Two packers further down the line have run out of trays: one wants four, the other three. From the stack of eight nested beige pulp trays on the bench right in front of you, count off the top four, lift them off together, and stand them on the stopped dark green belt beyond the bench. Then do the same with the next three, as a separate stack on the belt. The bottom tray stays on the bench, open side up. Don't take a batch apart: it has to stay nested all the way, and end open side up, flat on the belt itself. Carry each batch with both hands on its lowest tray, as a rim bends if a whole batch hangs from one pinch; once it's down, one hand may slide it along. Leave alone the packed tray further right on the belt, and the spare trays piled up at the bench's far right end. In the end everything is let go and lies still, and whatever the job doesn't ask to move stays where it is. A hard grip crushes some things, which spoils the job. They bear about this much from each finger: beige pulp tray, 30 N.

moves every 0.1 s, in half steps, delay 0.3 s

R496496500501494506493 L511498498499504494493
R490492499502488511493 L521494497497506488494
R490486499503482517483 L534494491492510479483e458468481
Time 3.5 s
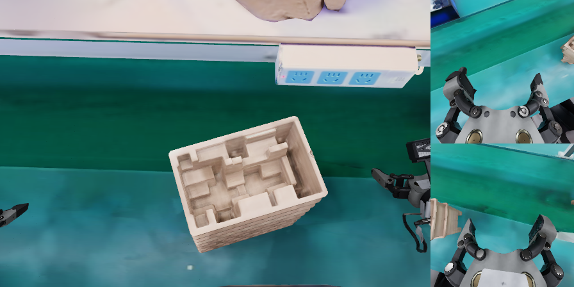C570 R597703315482561577597500522121e588693196 L397693298532557576591503459121e411681184

R486480499506476522486 L546494487491514473486e449458477
R487480498503478524479 L550498482488516472479
R486480497501478525485e548482506 L553496483487514470485
R483480494500480528479e550478503 L553496483487512470479
R482486490498482527485 L553496483487512470486
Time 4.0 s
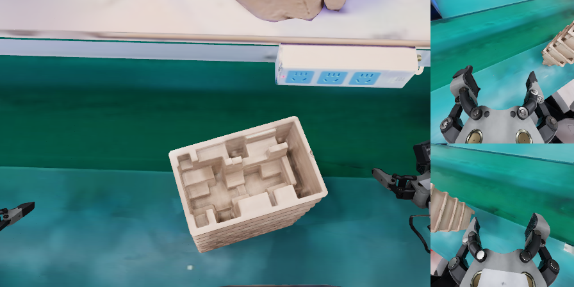C570 R591699314460554575591514538100e591692197 L406690296549552570586485451100e405676182

R478488487496482528479 L555498479487510470479e478476490
R477486488495484531485e539480500 L557498478487510470485e481476488
R476486487492488533479e540476493 L559500474485510471479
R477494481488490530485 L557498475483508471486
R474496480485492530479 L561498473483508471479
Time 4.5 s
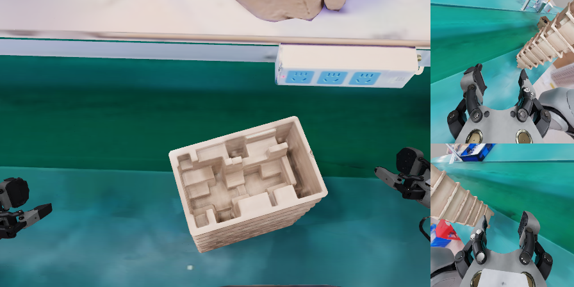C570 R585693312434538565575538553068e600688199 L420688292570542559572457445068e400671180

R472496480484494533485e521486488 L564498471484506473485
R471494478483496531479e523484479 L565498468483506471479
R473502474480496528486 L565498468482506469486e502490480
R473498474481498530488 L564502467479504473488e503490477
R471498475479500531494 L566502463477502474494
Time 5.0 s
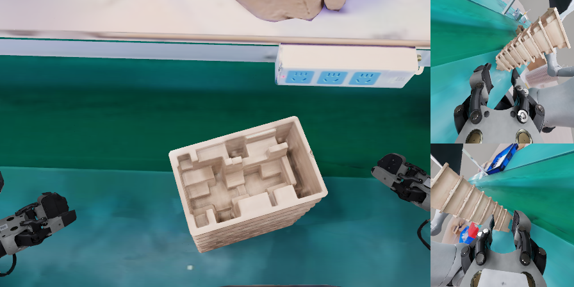C570 R577689308420522557555565553036e605685197 L436687285583529549553432450036e399669178

R469500475478502529500e503494470 L566500463479500473500
R470500473477502528500e506492466 L566500463479500473500
R482506481485500514500 L540500476488502484500
R483502482486502515500 L540502476486500485500
R476498479479504524500 L553502468481498479500
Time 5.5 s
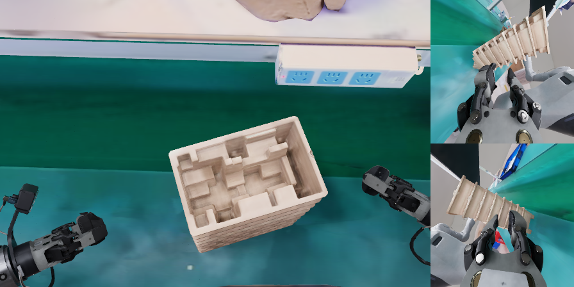C570 R570688302416509554534586538022e605684191 L453686277589515543533413464022e403669172

R483500482486502515500 L541500475485500483500
R483500482486502515500 L538500475484500484500
R482498481479504519500 L547502470480498482500
R484502484483504515500e495496475 L540502474485498486500
R486500485488504512500 L533502478488498488500
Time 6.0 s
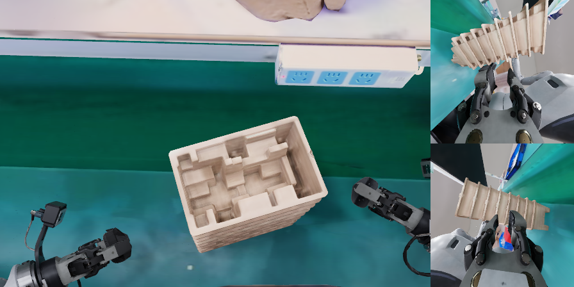C570 R566688297416504555520595525022e604684185 L463687270591507542519405476022e407669166

R485502483487502513500 L533502481487498489500
R487502487487502513500 L532504479487498489500
R489500490489504509500 L525500483490500492500
R492500491492502507500 L520502486491500493500
R493500492494502506500 L515500491494498494500
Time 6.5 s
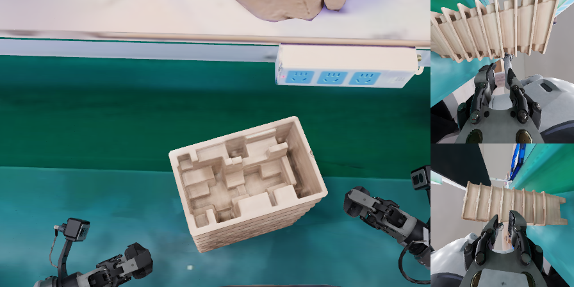C570 R562688294418500557507599509022e601684180 L473687264590502543507401491022e412667161

R494500494496502505500 L514500492495498496500
R494498494496500505500 L512500493495500496500
R497500495495500503500 L510500494495500496500
R497500495495502503500 L510502494495498496500
R495500496496502505500 L512500493
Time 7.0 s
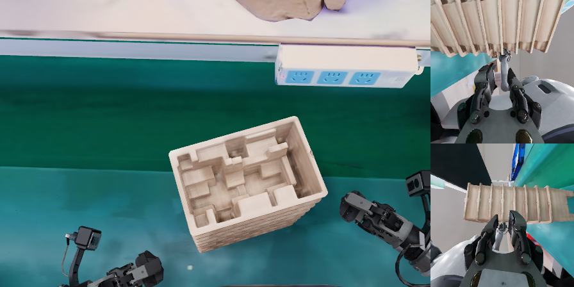C570 R560688292419500559503600504022e600684177 L477688261590500543502400496022e414667158

R496500498 L507500496
hold
hold
hold
R486500492 L513500506
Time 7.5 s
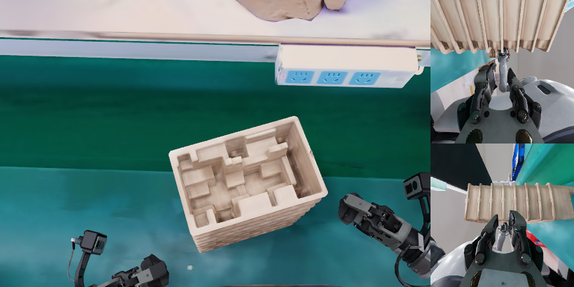C570 R560688291420499559500600501022e599684175 L479688260590500544500400498022e416667158

R474500488 L524500513
R453500479 L543496526
R443500475 L549498531
R458500481 L536494521
R467500487 L529496518499502498500
R468500489 L530500519
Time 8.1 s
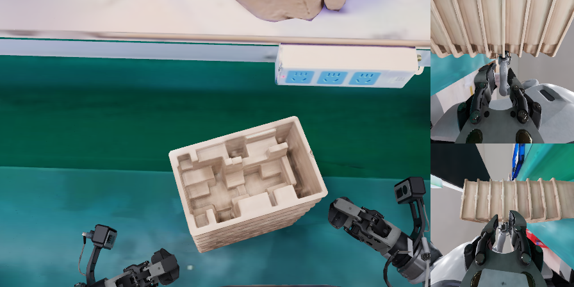C570 R552688288420500560500600501022e596684173 L486688264590500544501400499022e417670160

R467498487 L529500518
R480498493 L518500510
R485500502 L514500508
R485500506 L513502511
R486498508 L512500509
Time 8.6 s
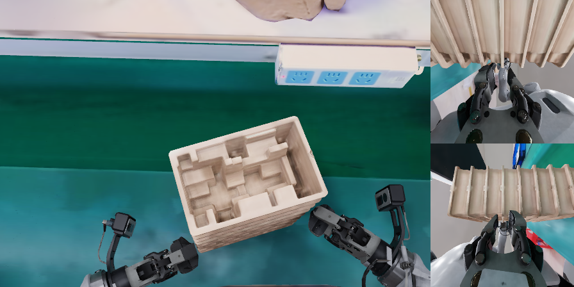C570 R545688286420499559500600501022e593684169 L493688268590500543500400499022e420675165

R489498509 L510500508
R492498510 L509502507
R493498511 L507502508
R495500508 L506502506
R497500507 L502502508
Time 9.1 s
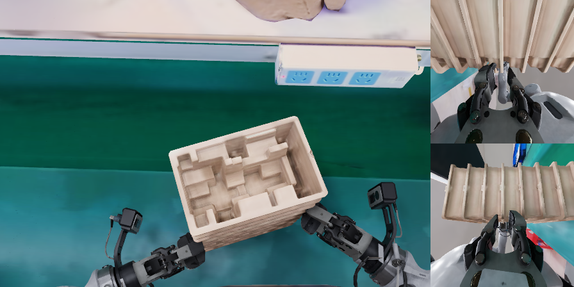C570 R542688287420499559500600500022e592685170 L496688270590500543500400499022e421677167

R498500508 L498502508
R499500505500502500494 L499502505500500500494
R499500503500502500494 L499502503500500500494
R498500501500500500489 L500502500500500500489
R498500501500500500490 L500500500500500500490
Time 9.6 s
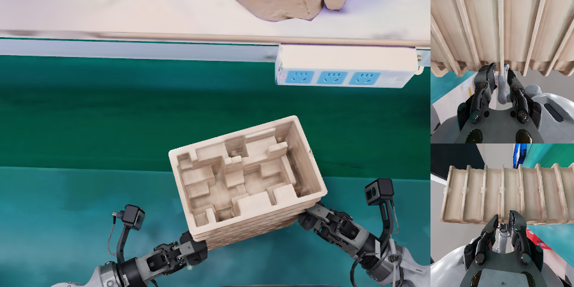C570 R541688289420499560500600501020e592686172 L496688271590500543500400499021e421678168

R500498500500500500494 L500500500500500500493
hold
hold
hold
hold
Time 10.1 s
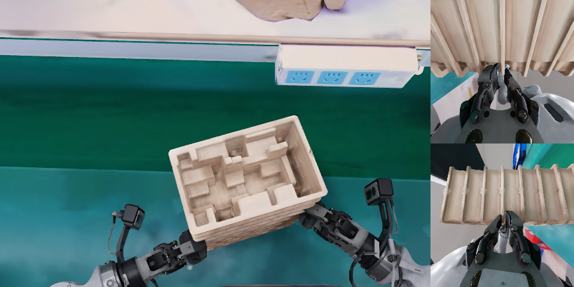C570 R541688289420499560499600500007e592686172 L496688272590500543500400499007e421678168

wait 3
R500492500500500500495 L500494500500500500495
R500486500500500500495 L500486500500500500495
R500468500502500499495 L500466500500500500495
R500454500500500500504 L500452500500500500504
R500438500 L500438500
R500432500 L499432498
R497434499 L497434499
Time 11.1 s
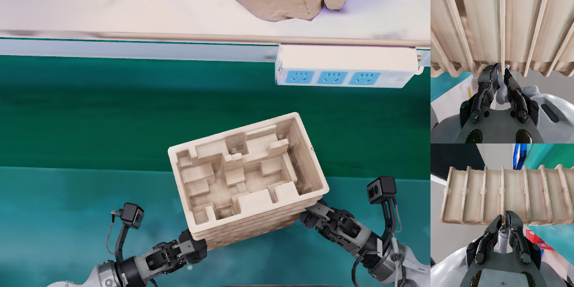C570 R541684289420500560500600500007e592686172 L496684272590500543500400500007e421678168

R498442501 L500442500
R500460500 L500460500
R500472500 L500472500
R500488500 L500486500
R500494500 L500494500
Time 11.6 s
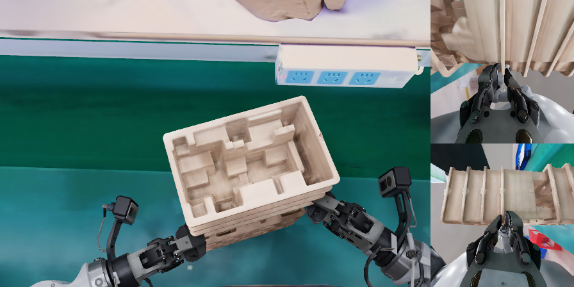C570 R541668289420500560500600500007e594685174 L496668272590500543500400500007e419677168

hold
hold
R501498509 L500498512
R502498520 L499498522501496502500
R503500540500504500500 L500498547500494500500
R504502558500508500500 L500500567500492500500
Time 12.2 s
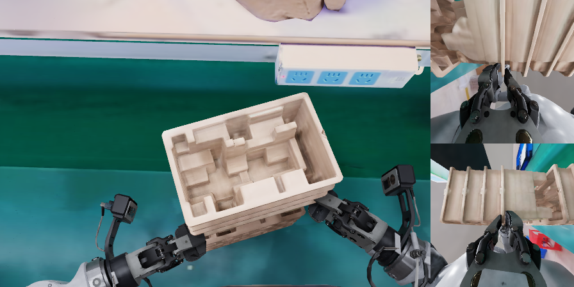C570 R541667289420500560500600500007e595686175 L496667272590500543500400500007e419678169

R504500542 L500498551502494499500
R504498542502504499500 L502498550502494499500
R505500555500506500500 L501500564500492500500
R505500562500506500500 L501498572501492502500
R505498562500508500500 L501498572503492501500
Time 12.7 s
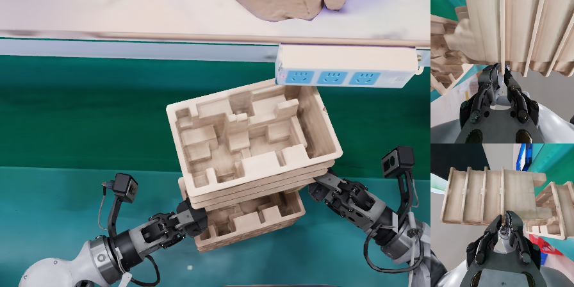C570 R542667300423500563500600500007e595689185 L497667284588500548500400500007e421684180

R506498564500508500500 L502498573502492499500
R505498560501506502500 L503498571500492500500
R505500562501506502500 L502498573500492500500
R506500564500508500500 L501498576502492499500
R504498561502508499500e479506550 L501498572502492499500
